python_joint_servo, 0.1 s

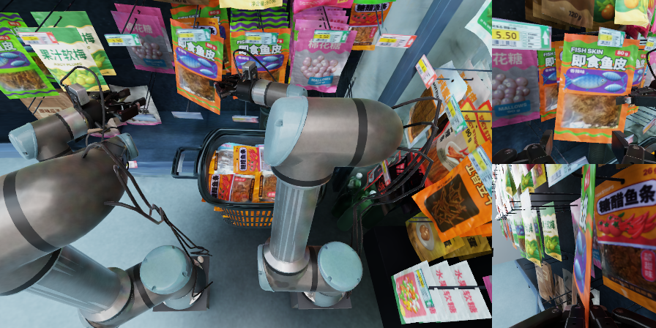R joints 88 -72 120 -204 -30 -194, 574 120 559, 50 84 -21, 84 -52 -12, 3. L joints 118 -86 128 -191 -153 205, 471 347 595, 76 -61 -24, -61 -79 6, 69. Camera -154 24 1172, 55 -1 -84, -2 -100 0
right.servo_j([1.528, -1.249, 2.092, -3.561, -0.524, -3.390])
right.gripper.move(0.003)
left.servo_j([2.052, -1.498, 2.241, -3.332, -2.664, 3.576])
left.gripper.move(0.069)

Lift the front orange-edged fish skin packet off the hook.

right.servo_j([1.522, -1.297, 2.145, -3.565, -0.523, -3.392])
right.gripper.move(0.000)
left.gripper.move(0.070)
